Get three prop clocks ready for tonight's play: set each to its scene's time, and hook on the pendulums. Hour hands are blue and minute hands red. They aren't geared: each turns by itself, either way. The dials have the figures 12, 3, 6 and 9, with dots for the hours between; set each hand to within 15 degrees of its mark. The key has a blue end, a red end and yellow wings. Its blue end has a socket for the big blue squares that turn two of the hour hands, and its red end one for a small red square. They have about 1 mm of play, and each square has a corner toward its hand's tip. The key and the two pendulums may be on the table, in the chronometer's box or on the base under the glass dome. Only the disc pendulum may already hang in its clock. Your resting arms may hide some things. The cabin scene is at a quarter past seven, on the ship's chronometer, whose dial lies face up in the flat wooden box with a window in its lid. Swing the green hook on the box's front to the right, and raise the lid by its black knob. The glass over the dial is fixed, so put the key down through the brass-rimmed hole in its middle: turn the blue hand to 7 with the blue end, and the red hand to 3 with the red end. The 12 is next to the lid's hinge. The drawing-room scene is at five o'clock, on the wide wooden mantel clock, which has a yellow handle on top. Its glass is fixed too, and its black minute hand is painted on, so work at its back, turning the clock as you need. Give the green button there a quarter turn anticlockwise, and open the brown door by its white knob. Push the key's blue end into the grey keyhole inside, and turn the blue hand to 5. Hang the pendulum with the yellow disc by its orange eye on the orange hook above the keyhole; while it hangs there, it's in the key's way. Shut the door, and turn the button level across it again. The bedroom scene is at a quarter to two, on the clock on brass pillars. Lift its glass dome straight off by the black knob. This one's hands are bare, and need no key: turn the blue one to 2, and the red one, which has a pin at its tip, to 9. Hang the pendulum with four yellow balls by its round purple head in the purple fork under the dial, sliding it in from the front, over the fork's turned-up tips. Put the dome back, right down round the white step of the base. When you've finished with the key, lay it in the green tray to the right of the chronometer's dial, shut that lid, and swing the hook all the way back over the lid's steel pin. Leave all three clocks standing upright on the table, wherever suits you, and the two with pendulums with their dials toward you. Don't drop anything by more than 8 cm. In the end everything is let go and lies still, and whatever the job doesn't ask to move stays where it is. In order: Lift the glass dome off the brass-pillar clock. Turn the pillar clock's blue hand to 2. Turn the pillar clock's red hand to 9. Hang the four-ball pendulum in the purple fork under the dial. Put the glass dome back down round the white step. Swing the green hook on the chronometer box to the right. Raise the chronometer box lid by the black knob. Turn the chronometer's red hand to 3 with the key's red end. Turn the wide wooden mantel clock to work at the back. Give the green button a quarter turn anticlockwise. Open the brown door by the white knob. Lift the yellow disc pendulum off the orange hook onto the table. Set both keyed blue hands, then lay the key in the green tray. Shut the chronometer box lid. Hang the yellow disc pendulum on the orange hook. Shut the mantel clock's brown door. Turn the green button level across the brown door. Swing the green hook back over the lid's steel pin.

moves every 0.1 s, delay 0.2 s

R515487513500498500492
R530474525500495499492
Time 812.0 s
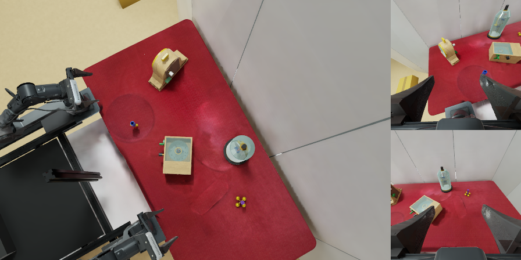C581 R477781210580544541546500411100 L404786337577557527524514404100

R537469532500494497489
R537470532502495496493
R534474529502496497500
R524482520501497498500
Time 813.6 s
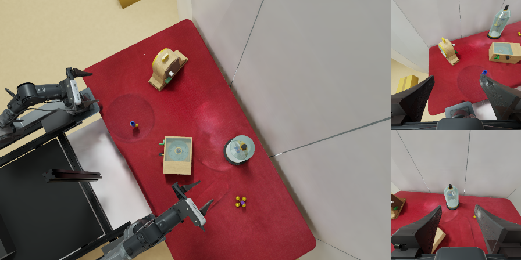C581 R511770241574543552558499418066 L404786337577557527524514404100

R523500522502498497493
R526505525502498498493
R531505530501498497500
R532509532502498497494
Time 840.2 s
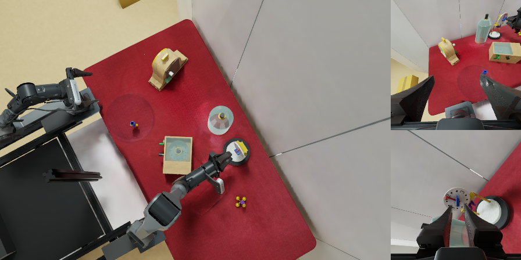C581 R536814272585516551514585450023 L403786337577557528524514404100

hold
R501493500494498496500
R501486500488497491500
R501481500484496488500
R500480501482494486500
R500485501480494486500
R500490501480494487500
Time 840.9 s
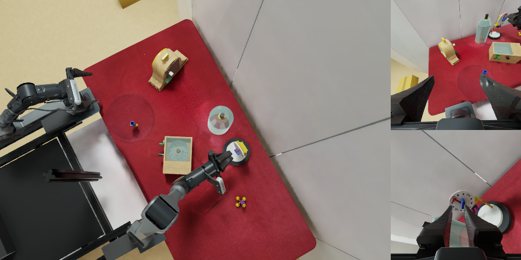C581 R536808273585512552525577441023 L403786337577557528524514404100

R500496501479495488500
R500500501479495489500
R500501501478495489500
R500501501478494488500
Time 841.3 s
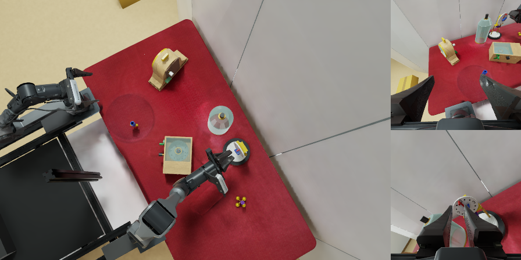C581 R536805273583511554537561430023 L403786337577557528524514404100

R500501501479494488500
R501501501479494488500
R501501501479495488500
R500501501479495488500
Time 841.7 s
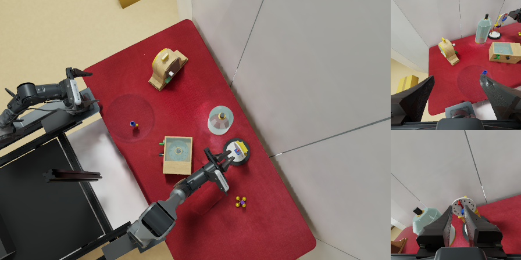C581 R536804273582513556548539421023 L403786337577557528524514404100

R500500501480494488500
R501500501480494488500
R501500500480494488500
R501500500479494488500
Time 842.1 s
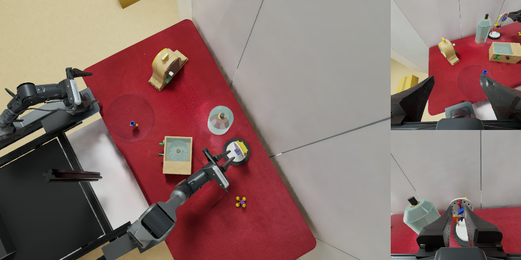C581 R536805273580514558556515418023 L403786337577557528524514404100

R501500500480494487500
R501500501480494487500
R501500501486496491500
R501500501492498495500
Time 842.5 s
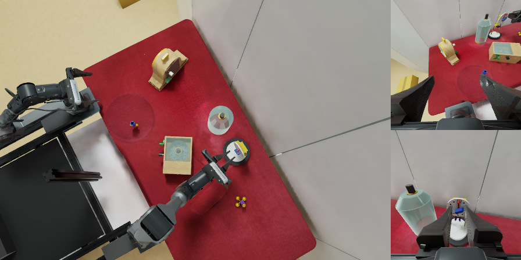C581 R536805273579516560561490422023 L403786337577557528524514404100

R501499501497499498500
R501499500
R502499500
R501499501
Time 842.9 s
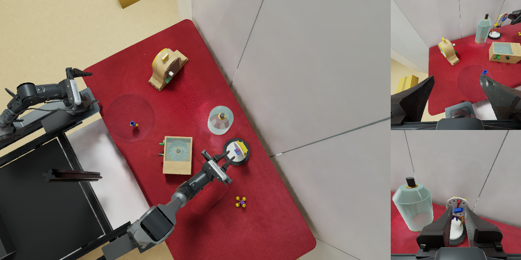C581 R536805273578517560562480424023 L403786337577557528524514404100

hold
R501498501
R501498501
R501498501
hold
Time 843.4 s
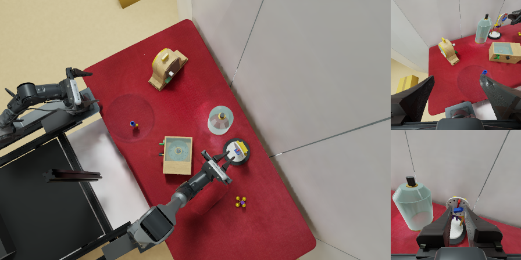C581 R536805273578517560563479425023 L403786337577557528524514404100

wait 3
R506503503
R512506506499499501500
R513508508
R511511508
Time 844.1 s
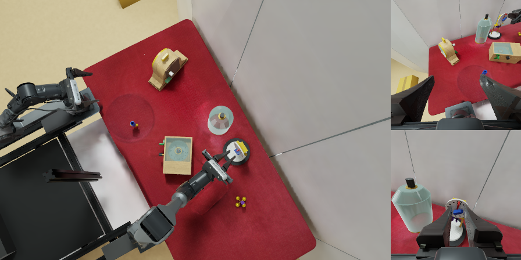C581 R538803274578515561562479425023 L403786337577557528524514404100

R508511507
R508510506
R501510508
R495510510
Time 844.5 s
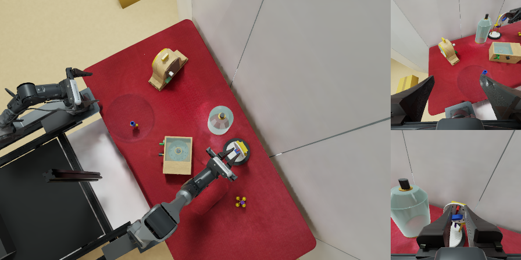C581 R541805276577516561563478426023 L403786337577557528524514404100

R492511510497500500500
R492511511494500497500
R494510509489499493500
R494511509485498490500
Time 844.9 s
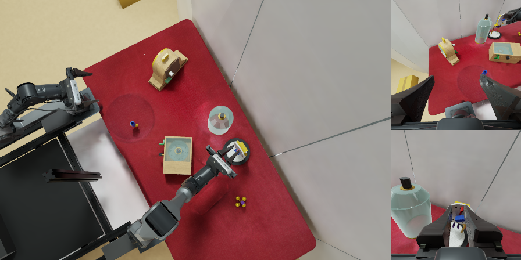C581 R540806279577517561564477427023 L403786337577557528524514404100

R493513508482497488500
R493514508481496487500
R494515508481496487500
R494516507481497487500
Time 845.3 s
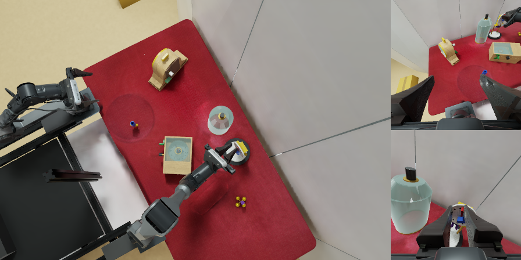C581 R539807282577516561561454435023 L403786337577557528524514404100

R495516506481497487500
R495517505481497487500
R496518504481497487500
R496518503481497487500
